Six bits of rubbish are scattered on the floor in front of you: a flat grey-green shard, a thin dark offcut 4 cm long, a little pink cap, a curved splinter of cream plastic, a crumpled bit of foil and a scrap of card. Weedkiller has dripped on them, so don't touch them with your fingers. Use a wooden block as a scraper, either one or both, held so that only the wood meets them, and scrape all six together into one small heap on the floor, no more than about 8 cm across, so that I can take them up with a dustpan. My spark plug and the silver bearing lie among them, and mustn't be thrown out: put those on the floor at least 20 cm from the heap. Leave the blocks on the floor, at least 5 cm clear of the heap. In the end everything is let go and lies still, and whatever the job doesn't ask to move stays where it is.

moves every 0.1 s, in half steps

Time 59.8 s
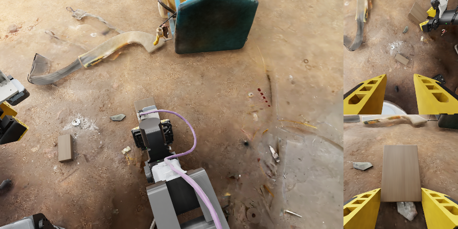C563 R482681331479560577596497528069 L411628308528592528572499430048

R536532393484504492490
R533532391486502491490
R533532389486502491490
R535530391486502491490
R534530395484502492490
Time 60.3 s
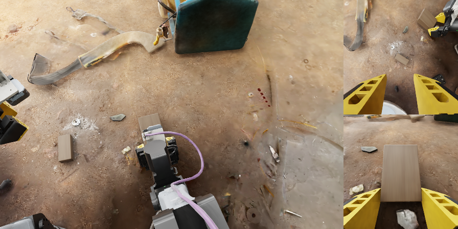C563 R486682316479560577596498528069 L411628308528592528572499430048

R535528397486502491490
R531528408486502493490
R529526417486502493490
R526524430486504493490
R524524437486504493490
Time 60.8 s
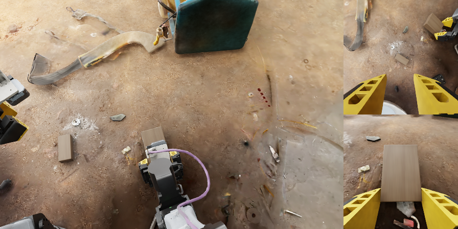C563 R490682304479561576596497529069 L411628308528592528572499430048

R522522445486504495490
R520522454486504495490
R516514471488504495490
R511506485488504495490
R507494496488504495490
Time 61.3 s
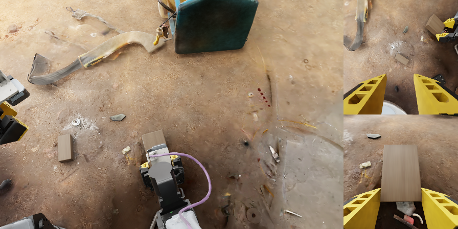C563 R490682301479562575596497529069 L411628308528592528572499430048

R503482505488504495490
R501462514493504496490
R499440521495504497490
R475438525500490498490
R452446524500476498490
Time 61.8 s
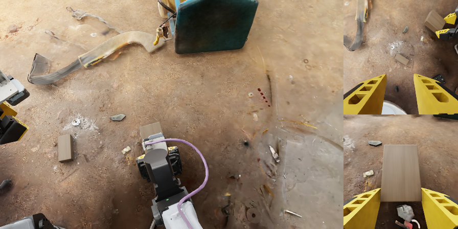C563 R488675307480565573596497529069 L411628308528592528572499430048

R432472517499460496490
R418490510497450495490
R407504506495442495490
R405504507497440495490
R401496510499438496490
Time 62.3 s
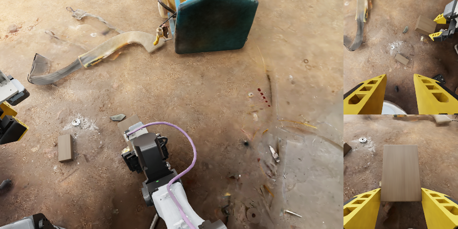C563 R474674312462566565585497553069 L411628308528592528572499430048

R400492510501438498490
R426492499500452498490
R435496495500456498490
R440498492497458497490
R439500496498458499490
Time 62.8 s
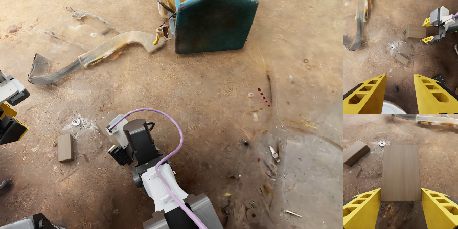C563 R462674316448565555570496571069 L411628308528592528572499430048

R451496491498466499490
R457496486498470499490
R461498485498472499490
R462498487498474499490
R466498488498476499490
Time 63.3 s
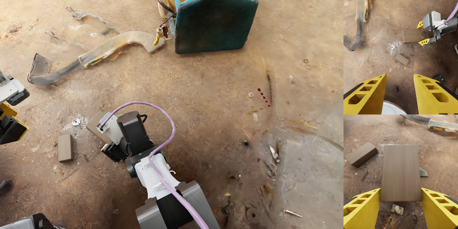C563 R455674318441565547559495581069 L411628308528592528572499430048

R470498487498478499490
R470496487498478499490
R470498487498478499490
R472498486496480501490
R478498485496482501490
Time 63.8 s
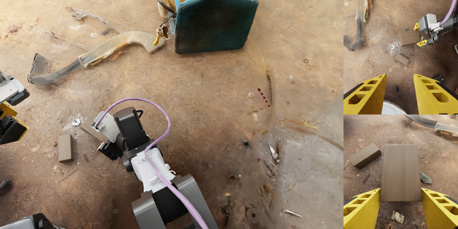C563 R451674319437565543553495585069 L411628308528592528572499430048

R484498483496486501490
R488496482496488499490
R488494484496490499490
R488496484498490500490
R488496484498490500490
